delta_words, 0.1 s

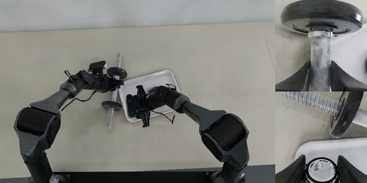R -26 921 274, -52 86 3, -16 -13 98, 45. L -108 936 389, 46 85 26, 88 -45 -10, 24. Camera 982, -1 93 36, 100 1 0

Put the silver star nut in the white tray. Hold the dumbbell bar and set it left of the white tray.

R left 1 down 11 away 37 tipnear 6 cw 16 tipleft 8 close 45 L tipaway 0 close 24
